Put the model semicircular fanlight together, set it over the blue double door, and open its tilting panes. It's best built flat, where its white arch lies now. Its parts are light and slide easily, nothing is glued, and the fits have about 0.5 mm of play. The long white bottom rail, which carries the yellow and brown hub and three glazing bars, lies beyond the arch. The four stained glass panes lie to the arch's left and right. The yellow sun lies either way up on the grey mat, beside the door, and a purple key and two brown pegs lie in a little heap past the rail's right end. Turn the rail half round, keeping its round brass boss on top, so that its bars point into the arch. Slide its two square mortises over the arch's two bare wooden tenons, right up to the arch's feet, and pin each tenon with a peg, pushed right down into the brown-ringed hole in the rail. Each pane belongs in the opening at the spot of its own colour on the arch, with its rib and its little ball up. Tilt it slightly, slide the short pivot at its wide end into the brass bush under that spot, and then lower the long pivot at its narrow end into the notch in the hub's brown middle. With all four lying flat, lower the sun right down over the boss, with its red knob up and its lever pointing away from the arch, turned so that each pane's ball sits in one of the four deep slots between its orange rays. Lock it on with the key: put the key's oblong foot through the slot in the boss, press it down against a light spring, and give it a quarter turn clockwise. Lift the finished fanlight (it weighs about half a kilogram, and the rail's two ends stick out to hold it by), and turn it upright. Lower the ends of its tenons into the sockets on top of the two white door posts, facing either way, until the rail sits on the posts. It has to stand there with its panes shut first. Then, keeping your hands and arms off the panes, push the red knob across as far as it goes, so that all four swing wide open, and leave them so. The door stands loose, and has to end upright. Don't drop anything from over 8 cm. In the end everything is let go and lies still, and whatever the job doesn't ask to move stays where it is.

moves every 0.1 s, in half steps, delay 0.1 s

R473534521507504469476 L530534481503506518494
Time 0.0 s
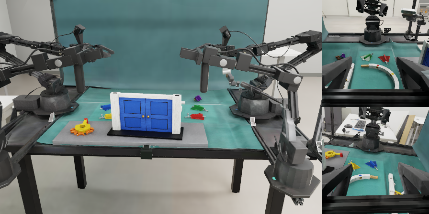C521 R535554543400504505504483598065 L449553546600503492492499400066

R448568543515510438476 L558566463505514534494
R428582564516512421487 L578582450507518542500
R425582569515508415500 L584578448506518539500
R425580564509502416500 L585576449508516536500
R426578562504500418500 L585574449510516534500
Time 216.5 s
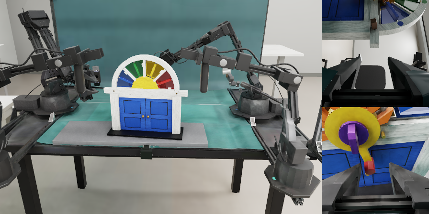C521 R482591494477538410403499524039 L439579504574498433498400501039

R502510497
R501508498
R501506498
hold
hold
hold
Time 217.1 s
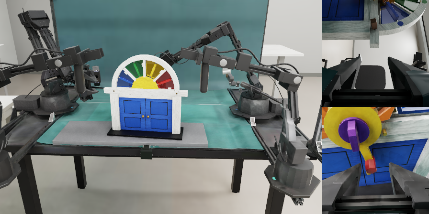C521 R483592493478538410403500524039 L439579504574498433498400501039

hold
R507502500501496498500
R514500497500492500500
R518500497500490500500
R519502495500488500500
R521502497500488500500
R521500497500488500500
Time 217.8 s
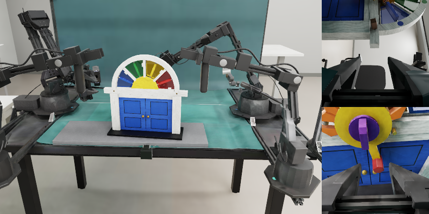C521 R486592493483539409402500518039 L439579504574498433498400501039

R521498497502488501500
R523498498502488501500
R523498498500488500500
R523496498500486500500
R522496499500488500500
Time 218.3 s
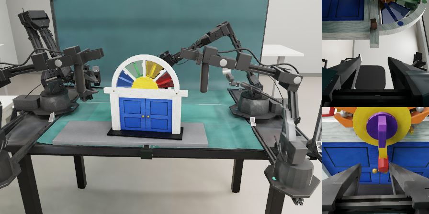C521 R490593492492539408400501510039 L439579504574498433498400501039

R519496500499488502500
R514498500501490503500
R514496500502492501500
R516496501502492501500
R514496500500492500500
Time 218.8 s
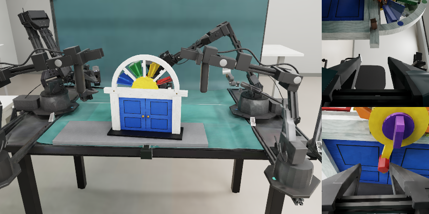C521 R494593492498539408400501502039 L439579504574498433498400501039

R510494499500494500500
R506496499
R503496499
R503496499
R503496499
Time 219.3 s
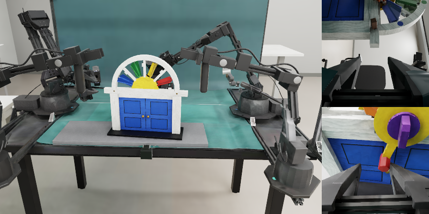C521 R496593492501539408400501500039 L439579504574498433498400501039

R503496499
R503496499
R500496500
R501496498
R500496500
R495496509499504502500
R489496517499508502500
R494496541499508502500
R499496563499506502500
R502496588500506500500
R504496596500506500500
R505494588499506502500
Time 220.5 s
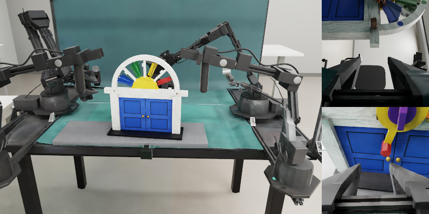C521 R496593501501539408400501500040 L439579504574498433498400501039

R504494573501506503500
R502494550
R500496535
R498496522
R496494514
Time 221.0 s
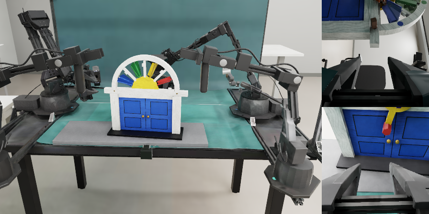C521 R498593512500539408400501500040 L439579504574498433498400501039

R495496511
R495496511
R495494511
R495496511
R495496511
R496498507
hold
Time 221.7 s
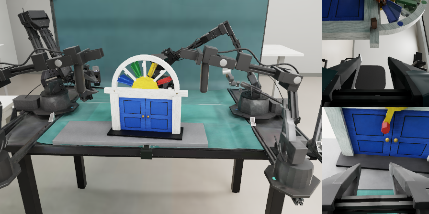C521 R497593514498540408400500502040 L439579504574498433498400501039

hold
hold
hold
hold
hold
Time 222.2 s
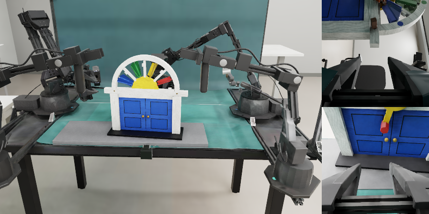C521 R497593514498539408400500503040 L439579504574498433498400501039

hold
hold
hold
hold
hold
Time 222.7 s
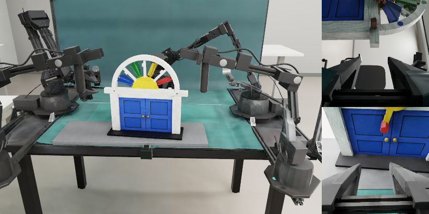C521 R497593514498539408400500503040 L439579504574498433498400501039

hold
hold
hold
hold
hold
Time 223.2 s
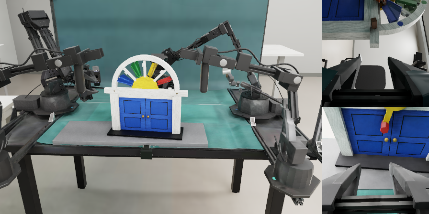C521 R497593514498539408400500503040 L439579504574498433498400501039

done
